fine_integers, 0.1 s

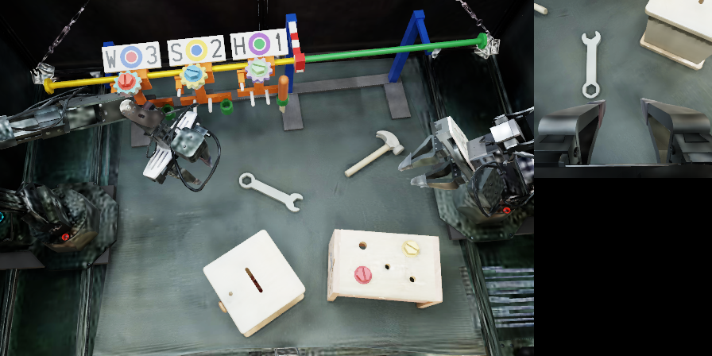R -20 -241 260, -8 78 -63, -43 -59 -68, 37. L 51 147 163, -29 -51 -81, -84 53 -3, 36. Camera -309 23 1003, 37 -1 -93, -6 -100 -2
-2023,-24117,25987,-22218,4620,3354,3712,5096,14687,16251,12269,-22555,4424,3649

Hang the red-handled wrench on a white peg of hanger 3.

-2026,-24126,25960,-22232,4617,3356,3736,4174,13133,13343,12508,-23020,3936,3757
